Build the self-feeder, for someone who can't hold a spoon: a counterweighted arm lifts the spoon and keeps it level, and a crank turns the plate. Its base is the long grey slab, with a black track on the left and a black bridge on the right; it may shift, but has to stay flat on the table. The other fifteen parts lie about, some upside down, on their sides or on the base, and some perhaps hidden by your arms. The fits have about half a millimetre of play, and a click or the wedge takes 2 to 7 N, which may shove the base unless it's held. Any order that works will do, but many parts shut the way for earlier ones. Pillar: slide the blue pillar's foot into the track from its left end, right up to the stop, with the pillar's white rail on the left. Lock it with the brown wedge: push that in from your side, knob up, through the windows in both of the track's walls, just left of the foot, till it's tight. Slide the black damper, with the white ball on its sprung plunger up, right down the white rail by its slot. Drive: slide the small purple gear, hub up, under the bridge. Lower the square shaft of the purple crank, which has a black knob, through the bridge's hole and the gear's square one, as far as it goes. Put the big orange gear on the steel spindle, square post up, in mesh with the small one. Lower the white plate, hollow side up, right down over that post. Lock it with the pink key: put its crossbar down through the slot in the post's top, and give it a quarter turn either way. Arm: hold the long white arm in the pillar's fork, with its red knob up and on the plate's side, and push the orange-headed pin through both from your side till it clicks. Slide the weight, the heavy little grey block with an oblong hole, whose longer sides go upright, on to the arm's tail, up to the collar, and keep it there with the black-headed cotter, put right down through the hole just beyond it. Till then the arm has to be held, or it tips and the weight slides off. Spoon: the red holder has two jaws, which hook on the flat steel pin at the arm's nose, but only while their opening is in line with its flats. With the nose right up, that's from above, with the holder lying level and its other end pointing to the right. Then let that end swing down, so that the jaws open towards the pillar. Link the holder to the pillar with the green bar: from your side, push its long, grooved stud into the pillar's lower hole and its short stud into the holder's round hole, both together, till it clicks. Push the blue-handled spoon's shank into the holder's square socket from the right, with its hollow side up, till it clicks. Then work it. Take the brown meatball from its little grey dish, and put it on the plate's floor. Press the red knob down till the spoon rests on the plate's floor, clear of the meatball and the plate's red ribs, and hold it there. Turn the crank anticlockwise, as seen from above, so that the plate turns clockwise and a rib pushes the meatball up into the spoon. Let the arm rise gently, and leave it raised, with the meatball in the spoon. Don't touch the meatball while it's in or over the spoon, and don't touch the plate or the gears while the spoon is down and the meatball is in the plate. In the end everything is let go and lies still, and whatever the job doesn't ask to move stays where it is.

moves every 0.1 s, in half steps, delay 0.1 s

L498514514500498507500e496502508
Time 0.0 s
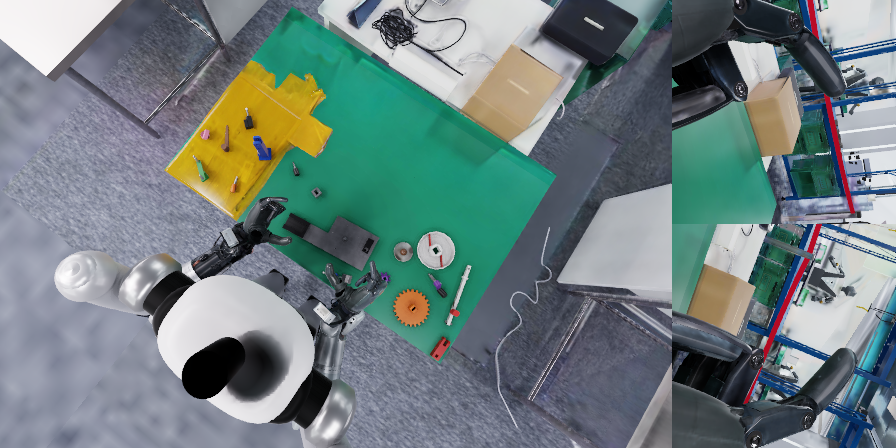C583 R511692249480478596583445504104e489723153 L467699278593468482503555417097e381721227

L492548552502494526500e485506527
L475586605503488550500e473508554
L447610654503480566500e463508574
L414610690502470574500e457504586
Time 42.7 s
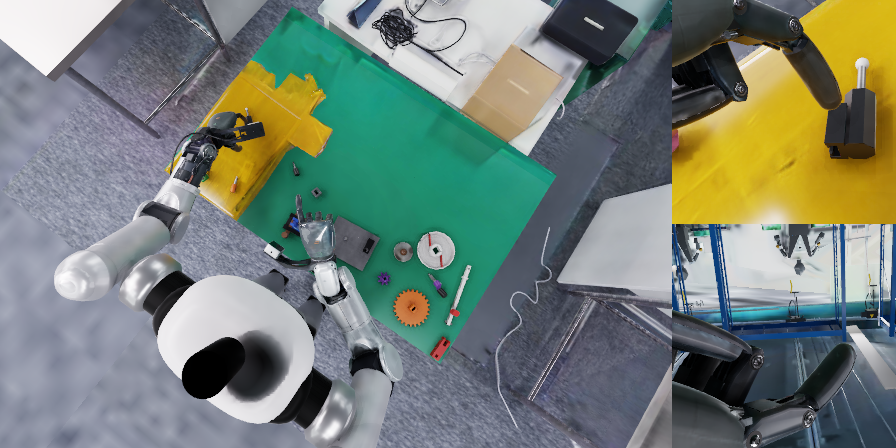C583 R479704285494539592494408538098e527714185 L419763363526596504482509402085e383715277

L506506501502494499500
L507514502500488500500
L508520501500484500500
L508518504500484500500
L510518500500484500500
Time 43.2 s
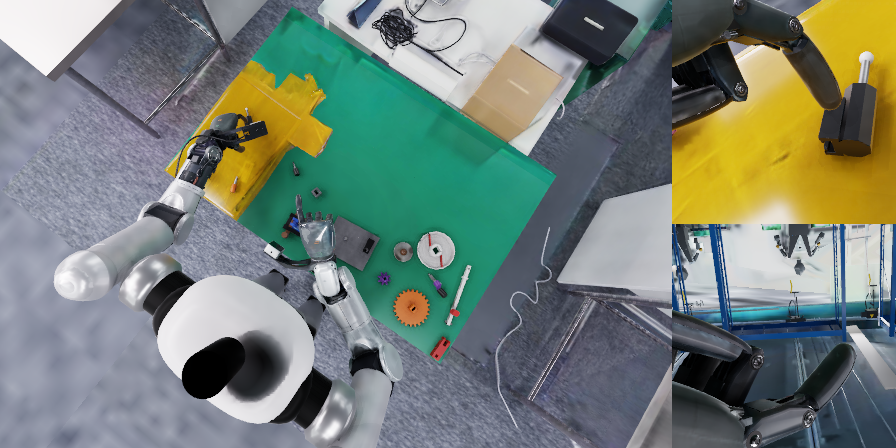C583 R479704285494539592494408538098e527714185 L420766364526596507491509401085e386716277

L508516501500484500500
L506514501499492498500
L501510502
L500508503
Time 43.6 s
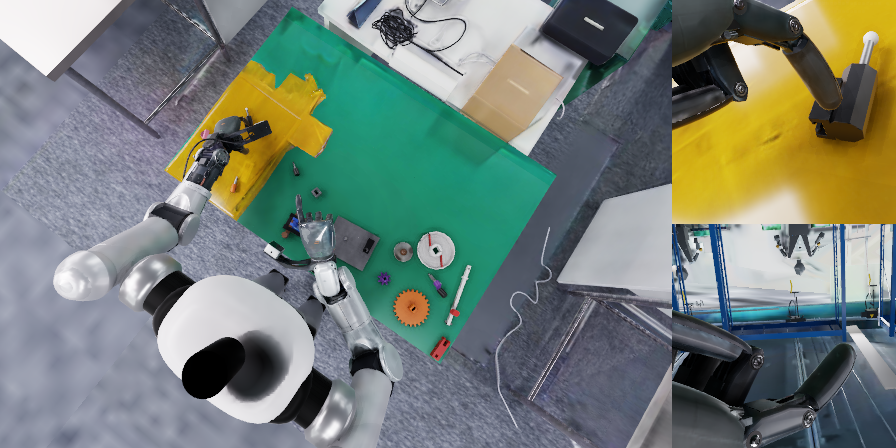C583 R479704285494539592494408538098e527714185 L421770363526596508499509400085e389716277

L500508503
L496504498501504502500
L492500493501508502500
L487500490501508502500
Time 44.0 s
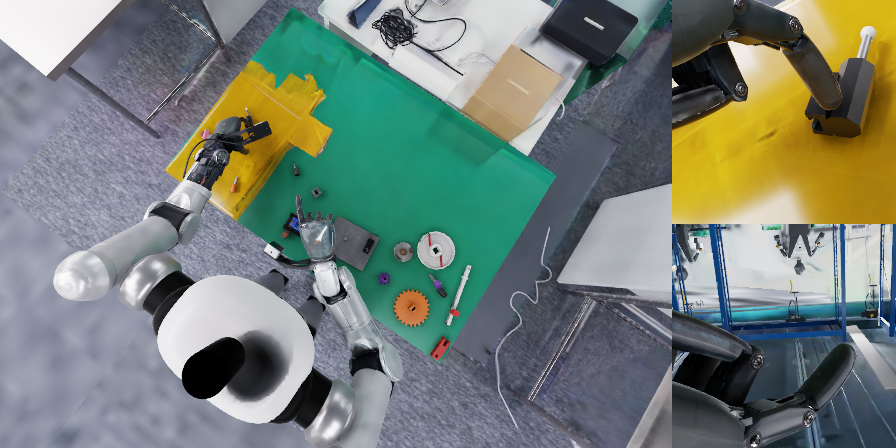C583 R479704285494539592494408538098e527714185 L421771363526596508497509400085e389715277

L486502488500508500500e490508487
L489502489500510500500
L489502489500508500500
L487500490500508500500
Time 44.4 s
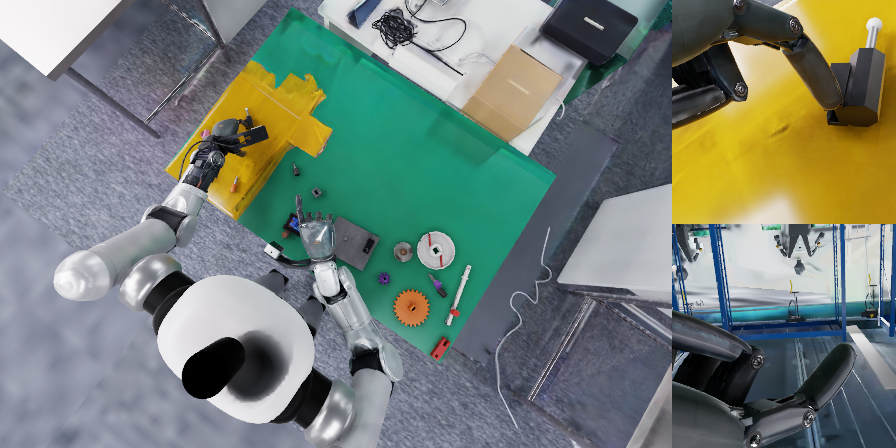C583 R479704285494539592494408538098e527714185 L419771361526596506491509401085e386717275

L487500490500510500500
L487500490501510502500
L487502490501510502500
L489502489500510500500
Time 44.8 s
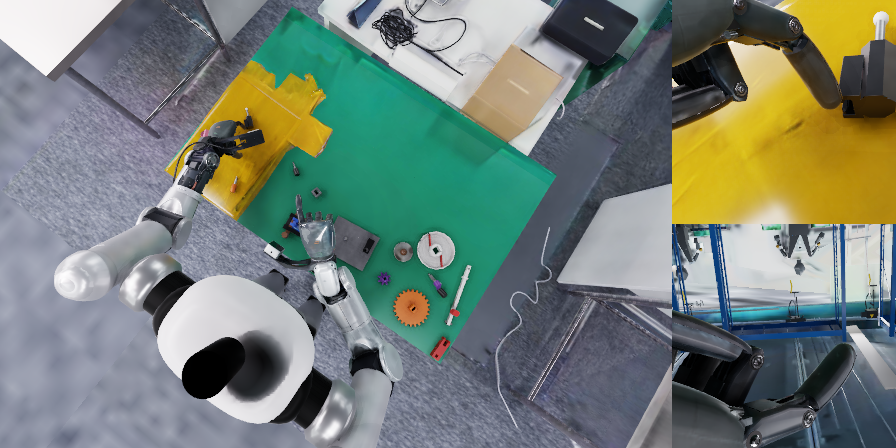C583 R479704285494539592494408538098e527714185 L416771359526596505484509402085e383717274

L487500490500508500500
L487500490500508500500
L489500489500510500500
L489500489500510500500
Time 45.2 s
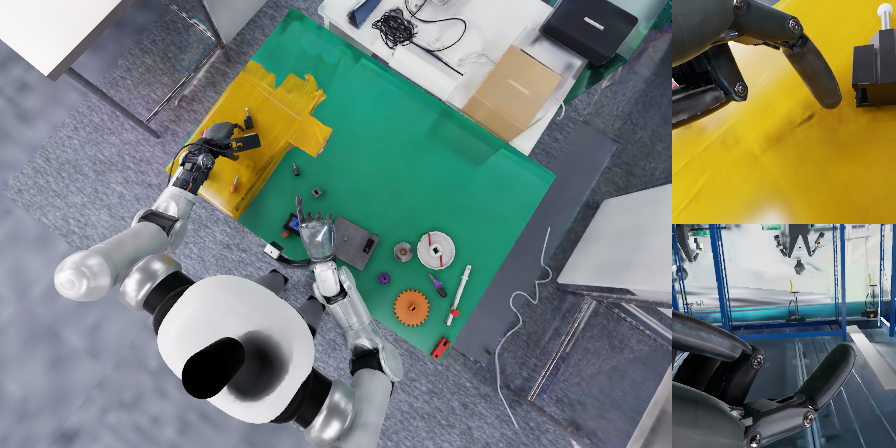C583 R479704285494539592494408538098e527714185 L414771357527596503479509403085e379718273

L487502490501510502500
L487502490501510502500
L489502489500510500500
L489500489500508500500
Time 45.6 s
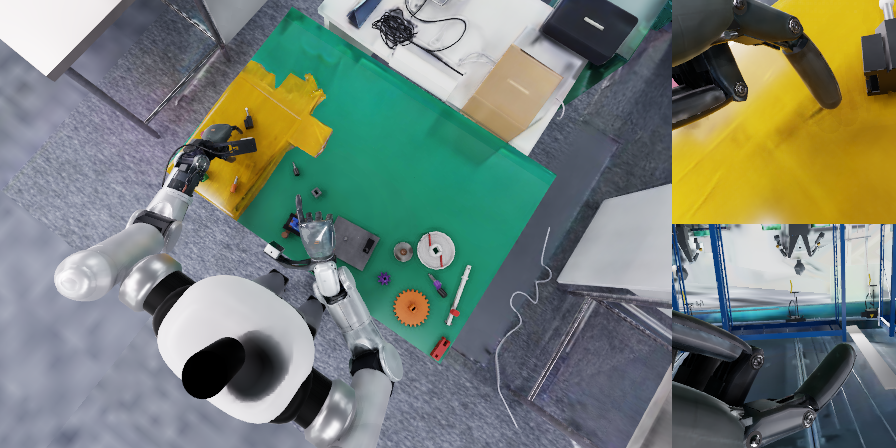C583 R479704285494539592494408538098e527714185 L412771355527596502472510405085e376718272

L487500490498508501500
L489500489498510501500
L488500491501510502500
L490502490501510502500
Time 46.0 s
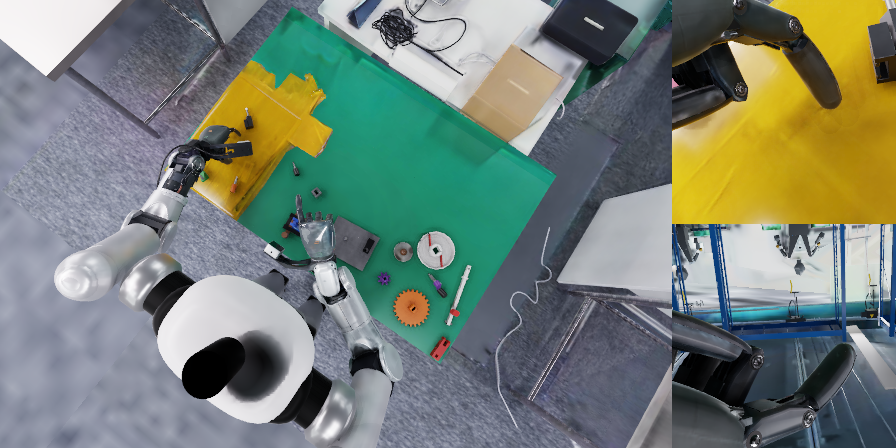C583 R479704285494539592494408538098e527714185 L410771353527596500466509406085e373718271

L490502490500508500500
L492500493
L495494496
L499486498
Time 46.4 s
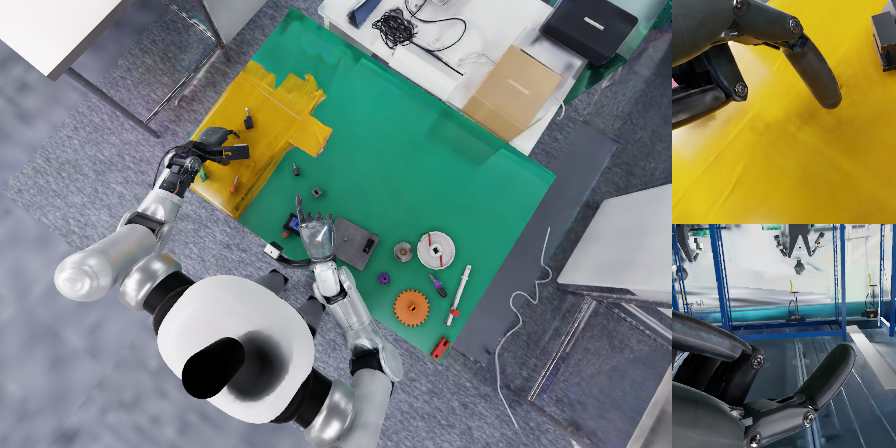C583 R479704285494539592494408538098e527714185 L409771352527596498462509408085e370717271

L497482500
L497482500
L497482500
L498482501
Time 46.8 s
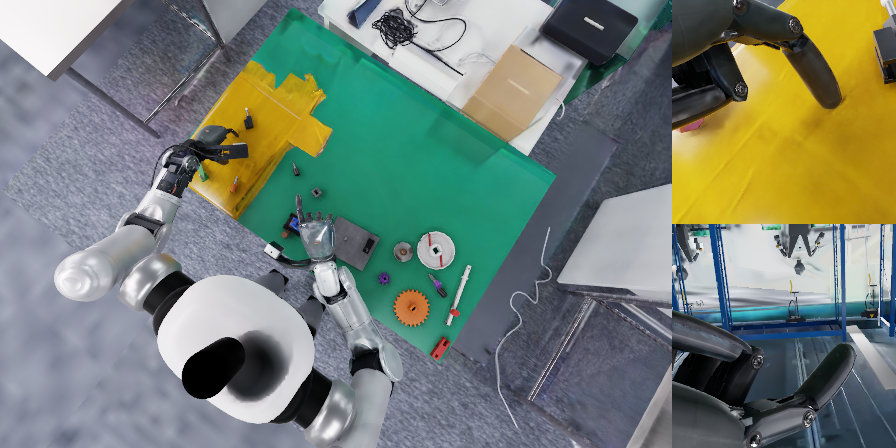C583 R479704285494539592494408538098e527714185 L408767352527596498462509408085e370717270

L498490501
hold
hold
hold
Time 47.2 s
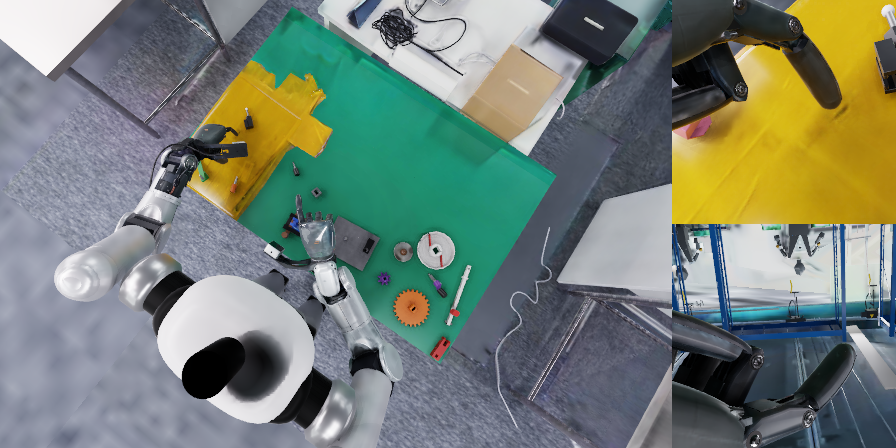C583 R479704285494539592494408538098e527714185 L409766352527596498462509408085e369717270

L506502508500494500500
L515502516500488500500
L521500517502488499500
L520500520502488499500
L520500520500486500500
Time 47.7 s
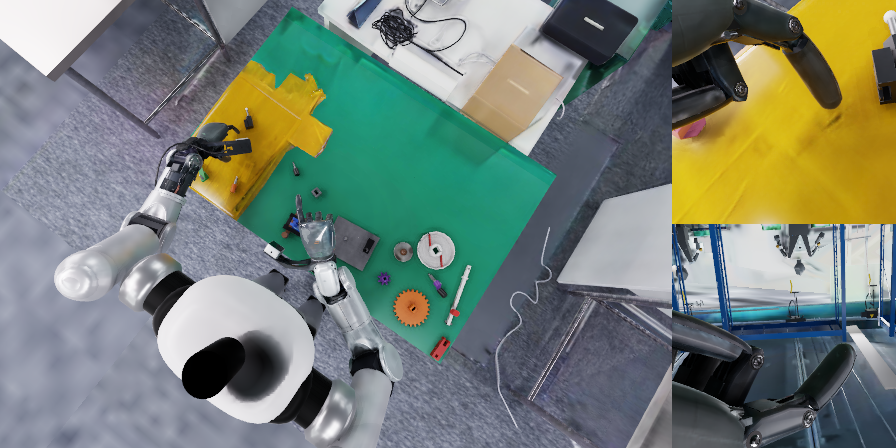C583 R479704285494539592494408538098e527714185 L411766354527596501469509405085e373718271

L519498518500488500500
L519500518500490500500
L519500518500488500500
L521500517502488499500
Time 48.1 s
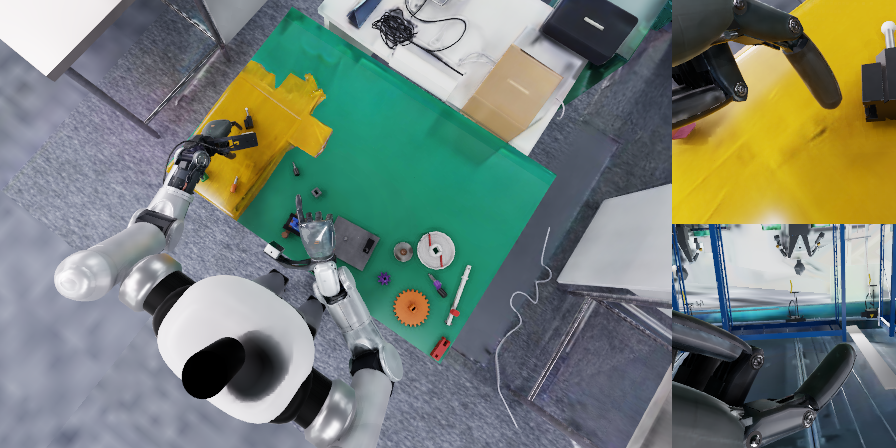C583 R479704285494539592494408538098e527714185 L414767358526597503477509403085e378718273

L514500512502492499500
L510500510500494500500
L513498513500492500500
L515498513499492498500
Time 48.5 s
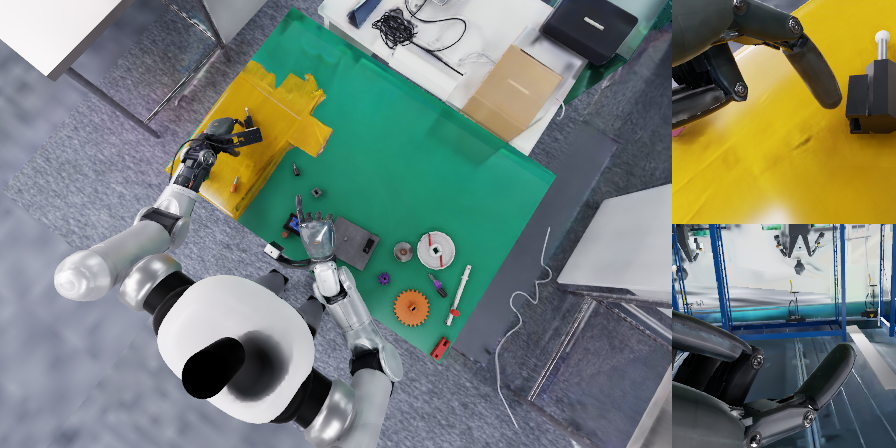C583 R479704285494539592494408538098e527714185 L416767360526597504484509402085e382717274

L514500512500492497500
L510500510502494499500
L509502508500496500500
L508504507500496500500
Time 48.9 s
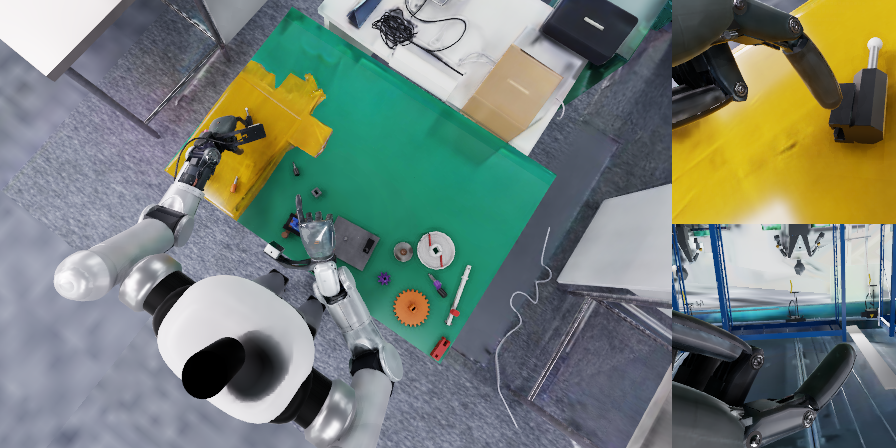C583 R479704285494539592494408538098e527714185 L418767362526596506489509401085e385716275

L508506507
L505504504
L506502505500498500500
L508502504
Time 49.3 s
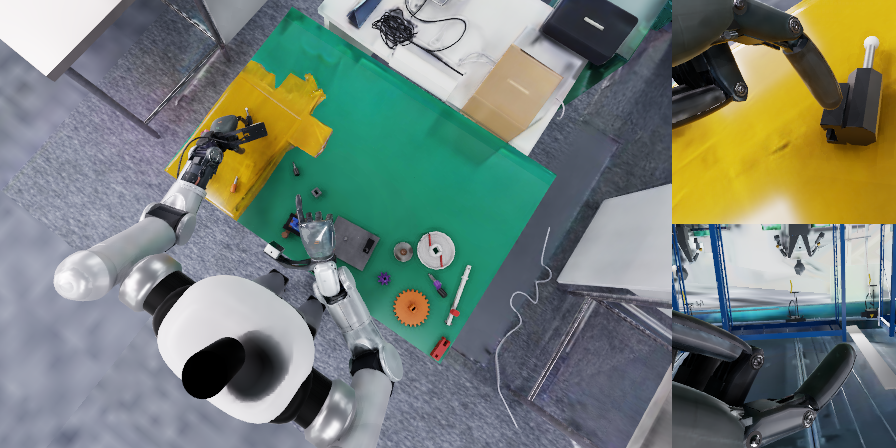C583 R479704285494539592494408538098e527714185 L419768363526596506491509401085e387716277

L509504505500498500500
L506504505
L504504502
L503506500
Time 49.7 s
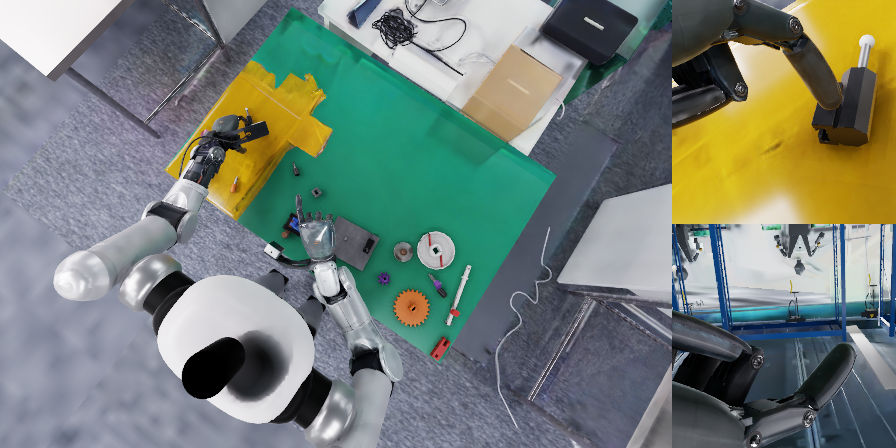C583 R479704285494539592494408538098e527714185 L420769364526596506492508401085e388715278

L504508499
L506508501
L504506502
L503506500
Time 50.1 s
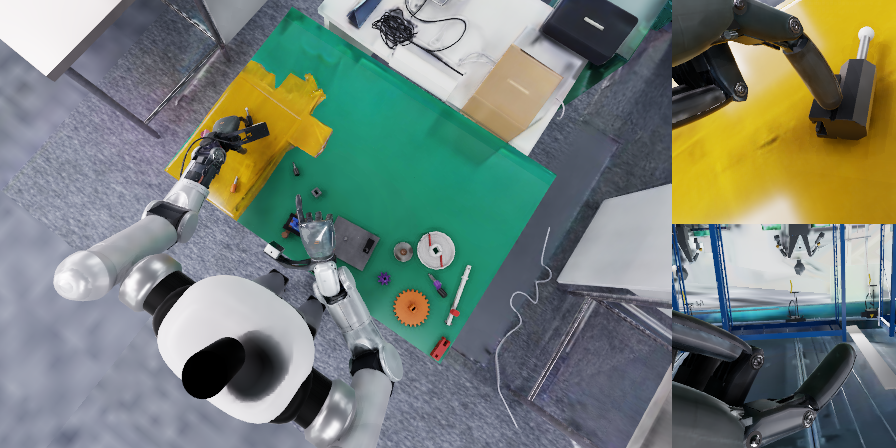C583 R479704285494539592494408538098e527714185 L420771364526596506492509401085e388715278

L502506499
L502506499
L500504497
L502504496
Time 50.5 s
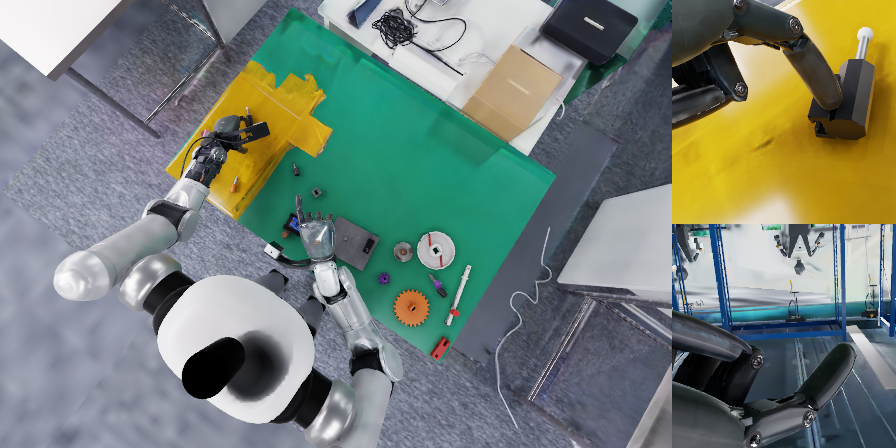C583 R479704285494539592494408538098e527714185 L420771365527596507492509401085e389715279

L500504497
L500504497
L500504497
L500504497
L500504497
L500504497
L500504497
L500504497
L500504497
L498504494
L495504491500504500500
L493504490
L493504490498506501500
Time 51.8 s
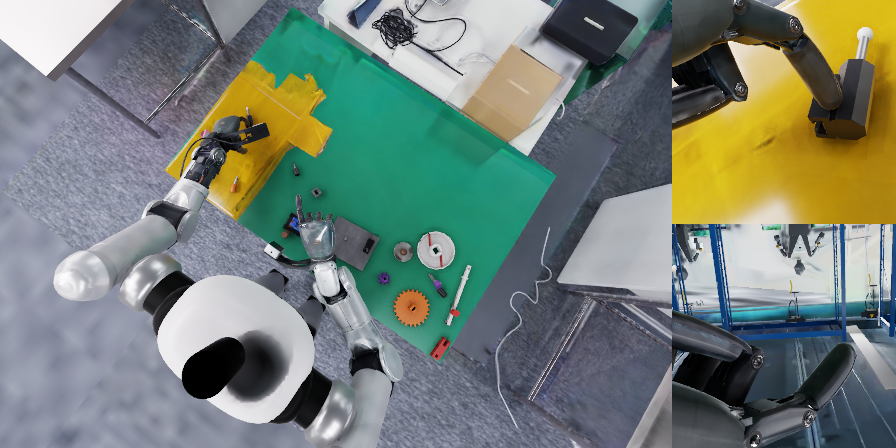C583 R479704285494539592494408538098e527714185 L420771364527596507491510401085e388715278

L493504490498506501500
L493504490498506501500
L493504490
L493504490500506500500
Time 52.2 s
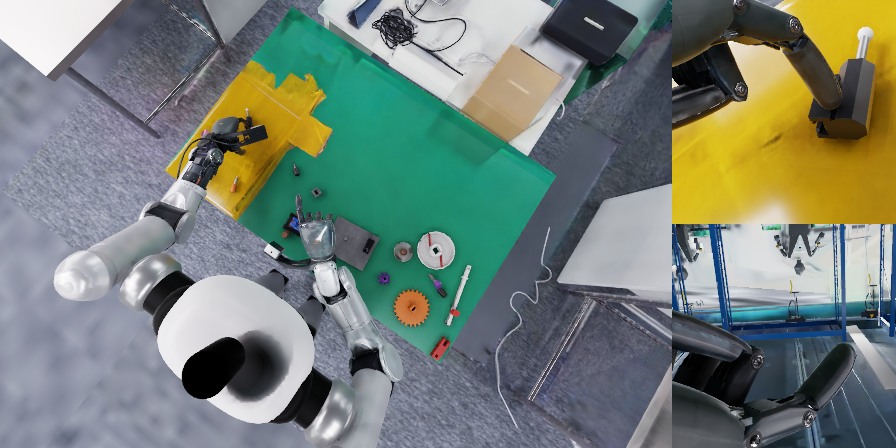C583 R479704285494539592494408538098e527714185 L419771363527596506487510401085e386716277

L493504490500506500500
L492504493
L496504495
L498504497
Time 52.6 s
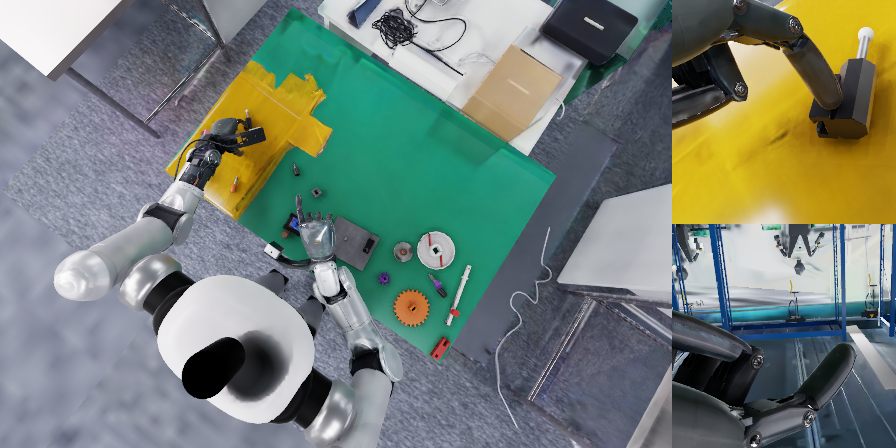C583 R479704285494539592494408538098e527714185 L418771362527596506485510402086e384716276

L498504497
L498504497
L498504497
L499504498
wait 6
L493502490498506501500
L486502485498512501500
L481504482498514501500
L481504482500514500500
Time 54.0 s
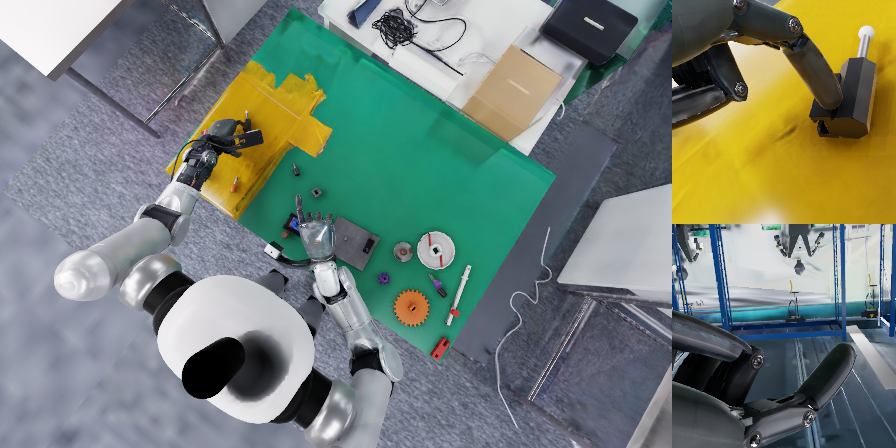C583 R479704285494539592494408538098e527714185 L416771360527596504479510403086e382716276

L481504482500514500500
L482504483498514501500
L482504483498514501500
L481504482498514501500
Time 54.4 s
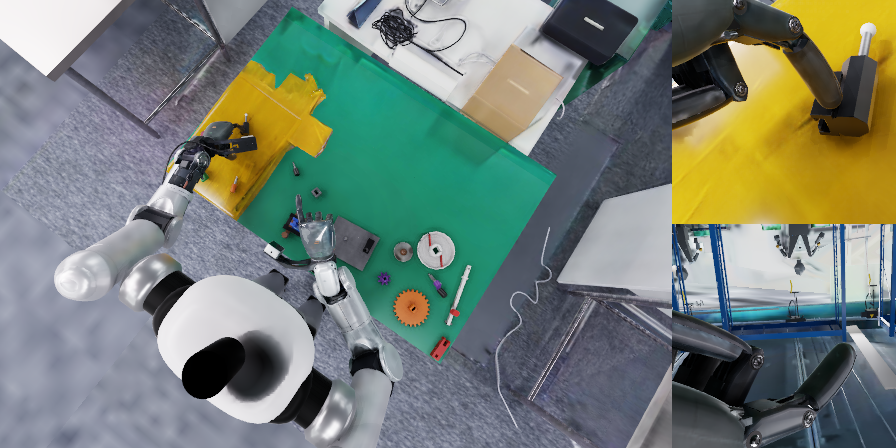C583 R479704285494539592494408538098e527714185 L413771357527596501469510405086e376717275

L481504482498514501500
L482504483498514501500
L482504483498514501500
L481504482498514501500
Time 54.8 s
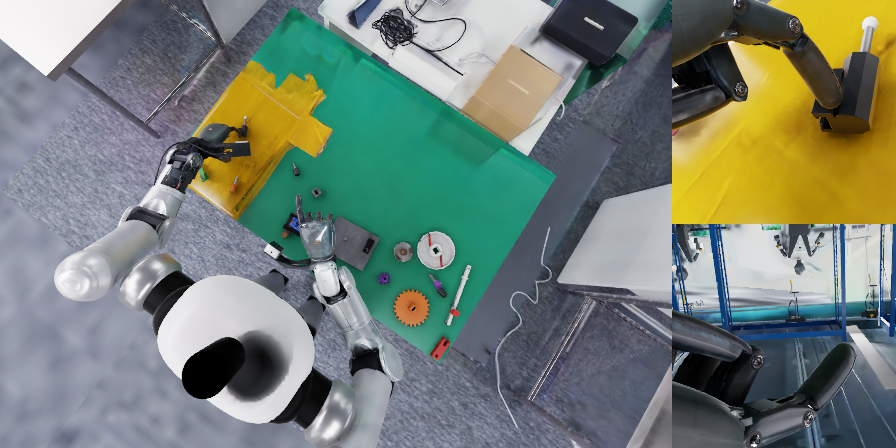C583 R479704285494539592494408538098e527714185 L409771354528596498460510409086e372716274

L489498489498508501500
L495492494
L500486497
L501478502
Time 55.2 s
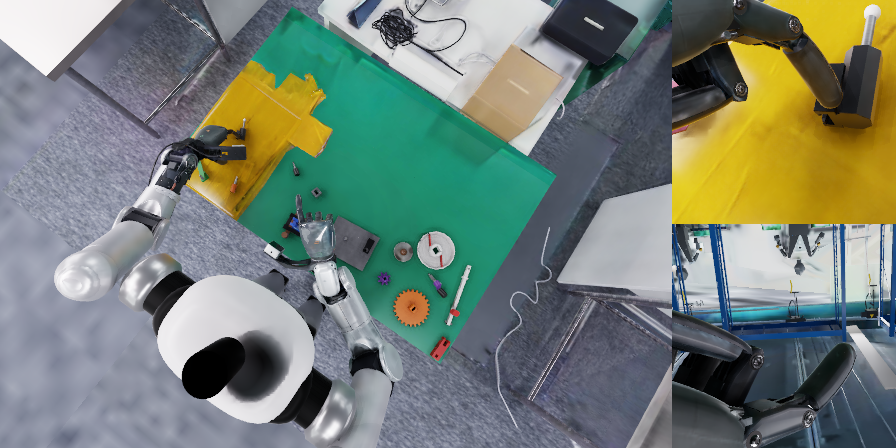C583 R479704285494539592494408538098e527714185 L407771352526596495455508411086e369716273

L507480515503490498491
L508486524505482496491
L514490525504482495500
L511490524504482495491
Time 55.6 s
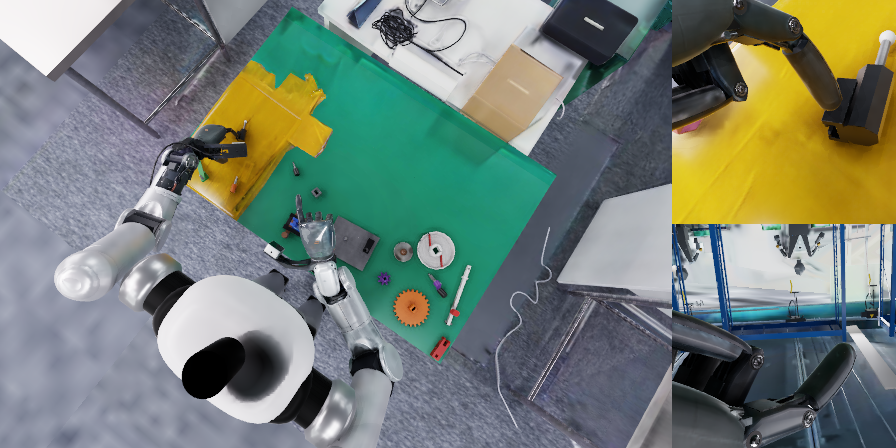C583 R479704285494539592494408538098e527714185 L407769353526596497462507408081e370717272

L511490524504484495491
L511490521502486493500
L510488520502486496500
L509490518502486496492
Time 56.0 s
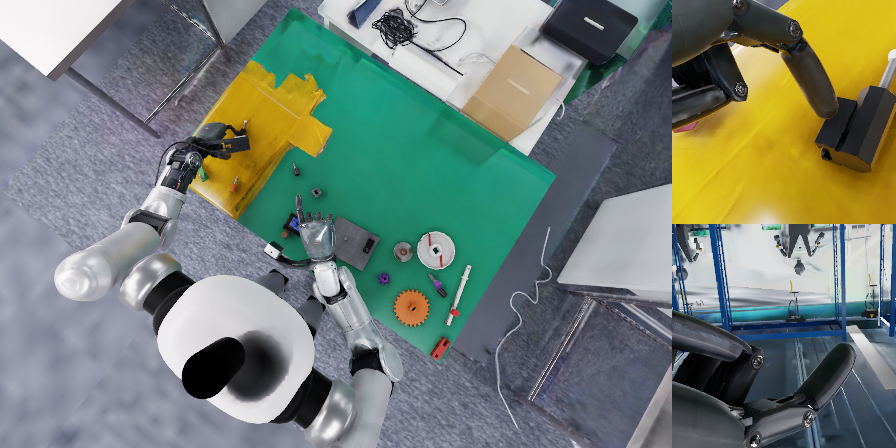C583 R479704285494539592494408538098e527714185 L408770356528596500473508404071e374717272

L512488519504488495492
L509490518505490496500
L508490517503490498500
L508490517502490496500
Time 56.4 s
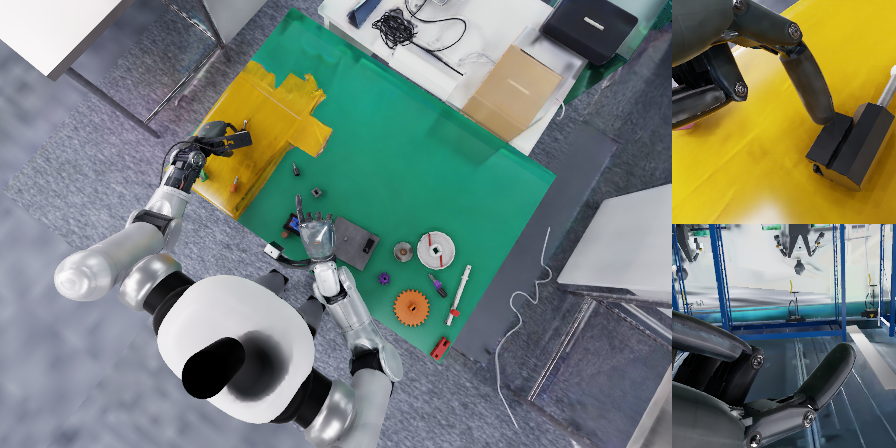C583 R479704285494539592494408538098e527714185 L409769358530596502481508402063e377717273

L508488517502492496500
L508490517503492498491
L508490517505490496491
L508490517504490495500
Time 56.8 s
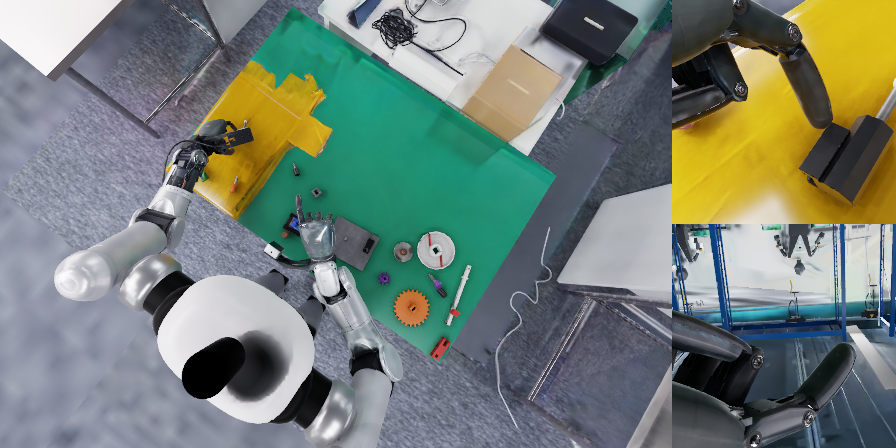C583 R479704285494539592494408538098e527714185 L409769360530595504487508401057e379717273

L508490517502490496500
L509488518503490498500
L509488518503490498500
L505490514503492498500
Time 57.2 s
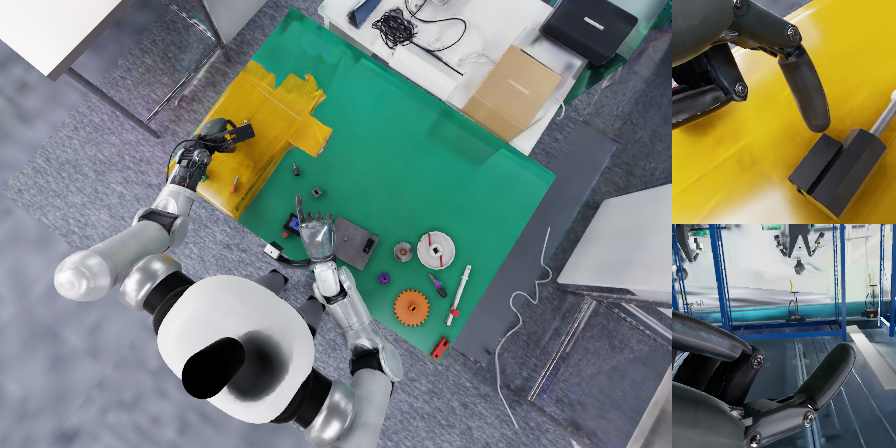C583 R479704285494539592494408538098e527714185 L410769362531595506493508401054e381717274

L506490511
L505490509
L505490509
L503490508
L503490508
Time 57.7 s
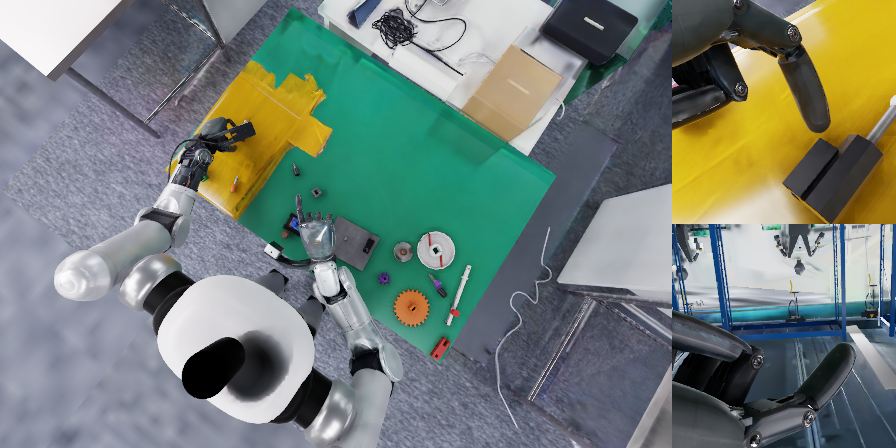C583 R479704285494539592494408538098e527714185 L410769362531595507496508400054e382717274

L502492506
L502496503
hold
hold
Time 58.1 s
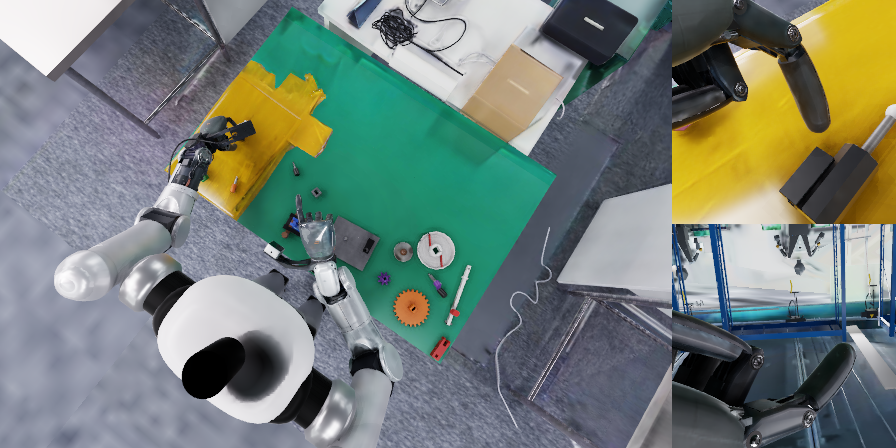C583 R479704285494539592494408538098e527714185 L411768363531595508496509401054e382717275

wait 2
L501508504500502500500
L500518507500504500500
L500520507498506501500
L500518507498504501488
L500516507500504500488
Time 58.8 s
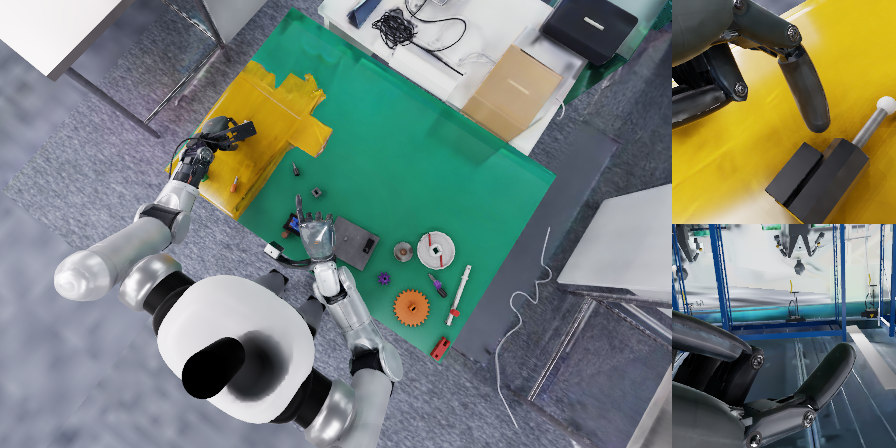C583 R479704285494539592494408538098e527714185 L411771364532595507494509401051e383716277

L499516506500504500495
L499514506
L500510503498502501490
L500508500498502501489
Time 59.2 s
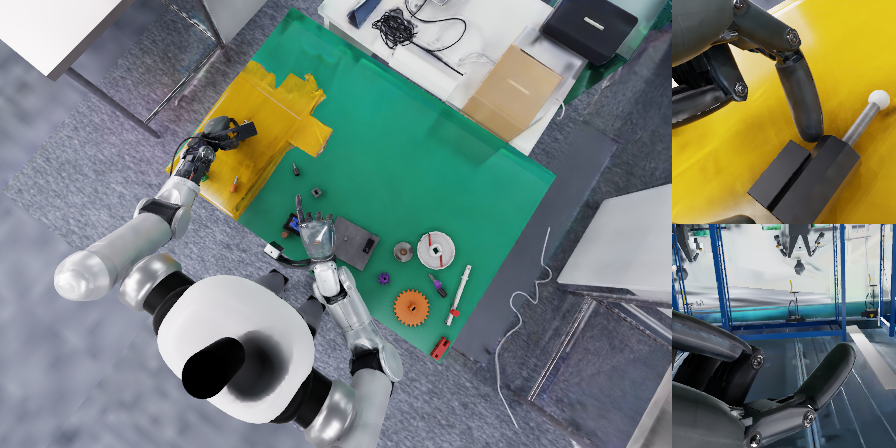C583 R479704285494539592494408538098e527714185 L411774365532595506492509401039e384714280

L500506500500500500484
L500504500500500500489
L499502498500502500493
L499502498500502500494
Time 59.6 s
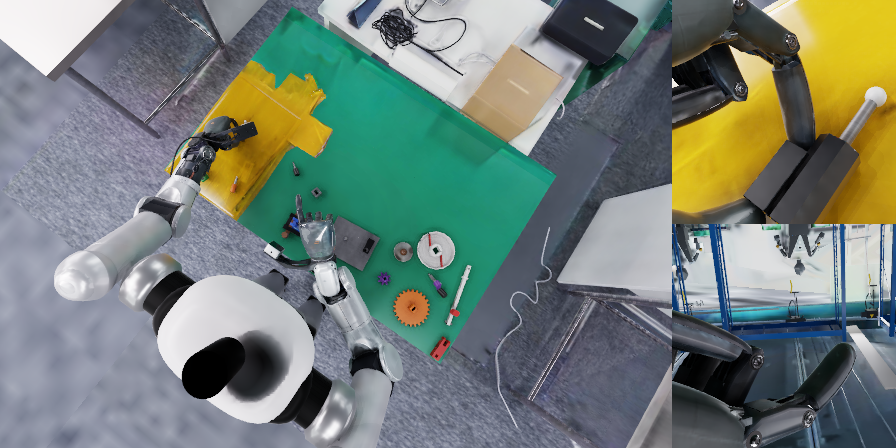C583 R479704285494539592494408538098e527714185 L411775366532595506492509401027e384714281

L499502498498500501494
L499490498498500501504
L499478498
L499472498
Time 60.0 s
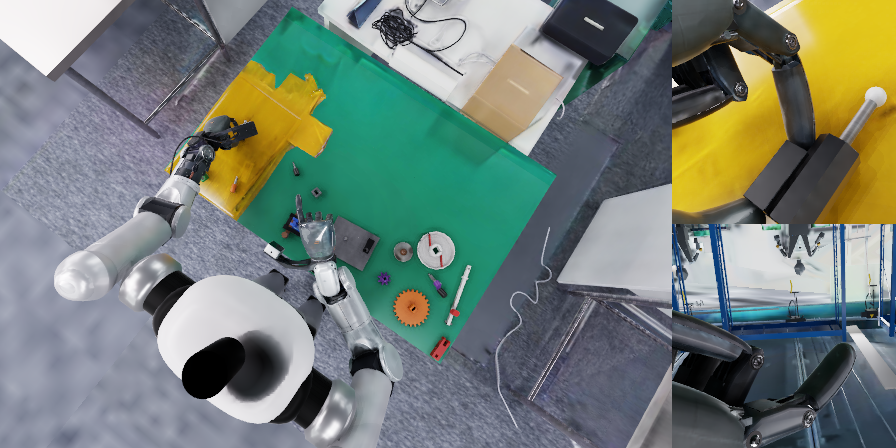C583 R479704285494539592494408538098e527714185 L411773366531595506491509401027e383714280

L499472498
L499484498
L499496498
hold
